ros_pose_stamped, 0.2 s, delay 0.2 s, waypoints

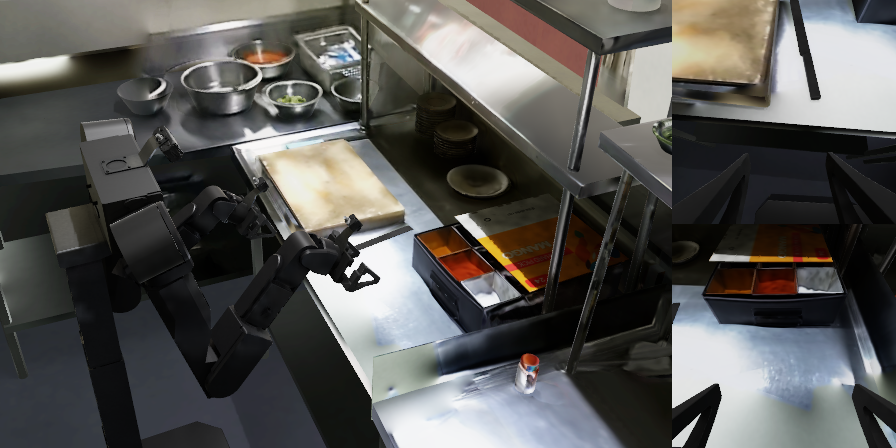R 567 -189 201, 85 -1 -52, -1 -100 0, 99. L 459 152 124, 75 4 -66, 6 -100 1, 59. Base. Camera -55 -1406 1248, 34 75 -56, 91 -41 0
right_pose: {position: {x: 0.5670, y: -0.1891, z: 0.2012}, orientation: {x: 0.872, y: -0.005, z: 0.490, w: 0.003}}
right_gripper: {position: 0.0993}
left_pose: {position: {x: 0.4593, y: 0.1516, z: 0.1241}, orientation: {x: -0.911, y: -0.030, z: -0.411, w: 0.008}}
left_gripper: {position: 0.0592}
base: {forward: 0.0000, left: 0.0000, turn_left: 0.000}

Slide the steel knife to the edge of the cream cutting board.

right_pose: {position: {x: 0.5671, y: -0.1891, z: 0.2013}, orientation: {x: 0.873, y: -0.007, z: 0.488, w: 0.004}}
left_pose: {position: {x: 0.4601, y: 0.1508, z: 0.1244}, orientation: {x: -0.914, y: -0.030, z: -0.405, w: 0.007}}
left_gripper: {position: 0.0601}
base: {forward: 0.0190, left: -0.0022, turn_left: 0.000}
